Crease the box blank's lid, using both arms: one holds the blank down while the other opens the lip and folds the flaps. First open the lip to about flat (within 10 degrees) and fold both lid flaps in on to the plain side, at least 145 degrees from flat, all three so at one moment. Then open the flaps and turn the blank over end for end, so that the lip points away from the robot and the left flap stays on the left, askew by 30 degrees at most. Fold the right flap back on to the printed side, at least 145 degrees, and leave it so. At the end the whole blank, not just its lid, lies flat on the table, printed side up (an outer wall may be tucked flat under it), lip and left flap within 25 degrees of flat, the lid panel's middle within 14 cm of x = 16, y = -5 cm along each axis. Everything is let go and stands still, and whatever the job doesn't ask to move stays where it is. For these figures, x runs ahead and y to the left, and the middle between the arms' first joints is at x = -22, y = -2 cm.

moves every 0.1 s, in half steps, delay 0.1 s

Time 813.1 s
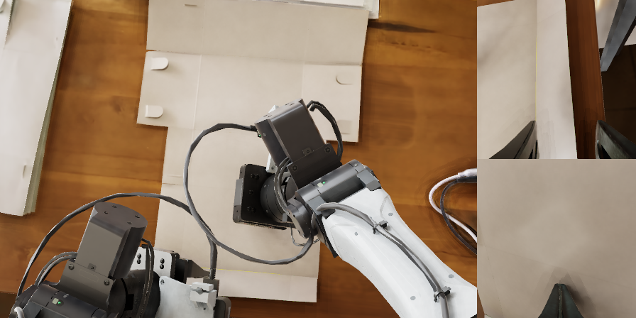C579 R504732278454589505588546491000 L493728251564577506490516402040

R495516489 L499510530
R495516489 L507488531504502496500
R495516489 L509478531504502496500
R495516489 L507476525
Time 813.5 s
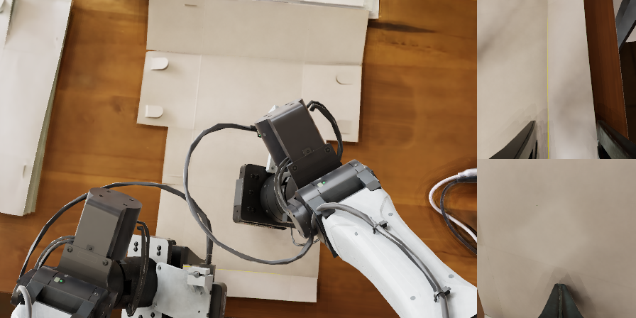C579 R504732279454589505588546491000 L492730255563577505490515402041

R495516489494500499500 L504476521
R495516487494500499500 L502486516
R495516487494500499500 L501498510
R495516487494500501500 L498518496500500500492
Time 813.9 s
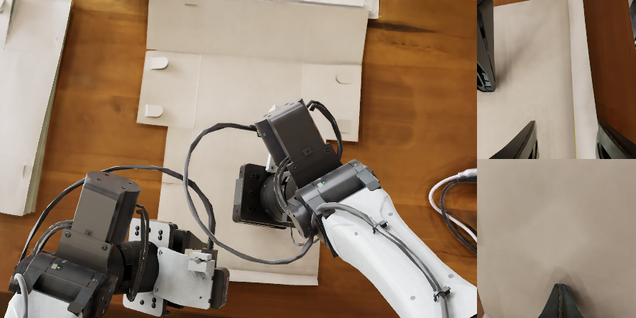C579 R504732279454589505588546491000 L493726260564576507490518402041

R495516487494500501500 L497530488504500498492
R495516487494500499500 L498528486504500498492
R497516488494500499500 L499524488
R497490488494500499500 L502510498504500498468
